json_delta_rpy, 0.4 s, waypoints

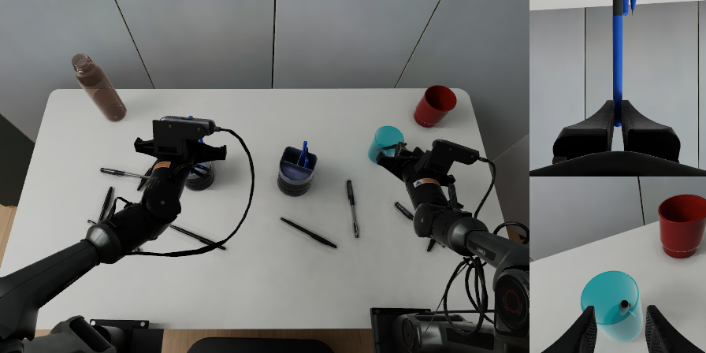R 366 -334 161, 86 -12 -49, -25 -94 -22, 34. L 388 123 256, 92 -13 -38, 14 99 0, 6. Camera 11 -8 863, 40 -1 -92, -3 -100 0

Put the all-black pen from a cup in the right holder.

{"right": {"position": {"x": 27.0, "y": -4.2, "z": -25.4}, "rotation": {"roll": -1.1, "pitch": -0.1, "yaw": -0.1}}, "left": {"position": {"x": 42.4, "y": 10.1, "z": -6.7}, "rotation": {"roll": -0.7, "pitch": 0.1, "yaw": 0.1}, "grip": 0.00}}
